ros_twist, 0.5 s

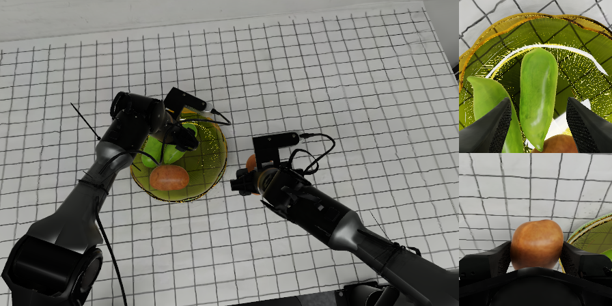R 302 -95 118, 38 1 -93, -4 100 -1, 63. L 430 85 85, 17 -14 -98, -59 -81 1, 54. Camera 145 -3 751, 32 -4 -95, -13 -99 0

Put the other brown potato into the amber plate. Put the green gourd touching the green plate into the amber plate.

right_twist: {linear: {x: 0.062, y: 0.090, z: -0.002}, angular: {x: -0.01, y: 0.01, z: 0.07}}
right_gripper: {position: 0.033}
left_twist: {linear: {x: 0.019, y: 0.110, z: 0.040}, angular: {x: -0.02, y: -0.03, z: 0.24}}
left_gripper: {position: 0.059}
